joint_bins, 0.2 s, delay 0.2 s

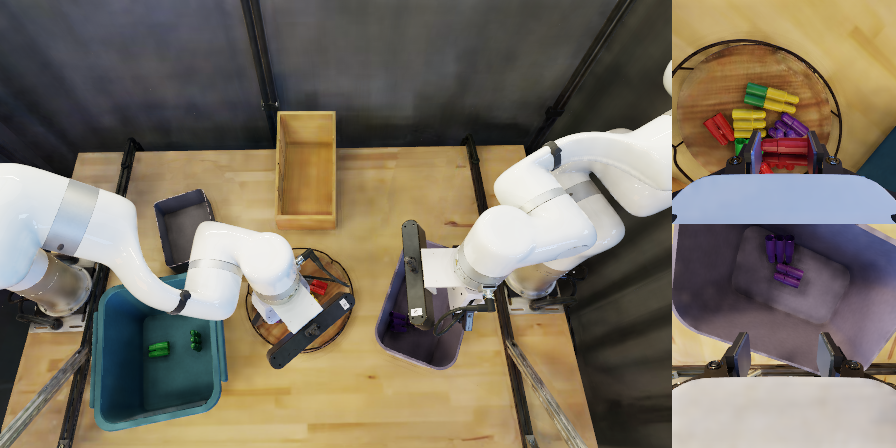R joints 200 43 -177 22 2 65 24, -101 -307 194, 0 0 -100, 100 -2 0, 59. L joints -24 19 14 70 -6 51 46, -92 14 120, 0 1 -100, -62 79 1, 43. Camera -320 -88 991, 43 0 -90, -4 -100 -1

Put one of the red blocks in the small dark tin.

128 128 128 128 128 128 128 172 128 105 134 110 136 130 104 0
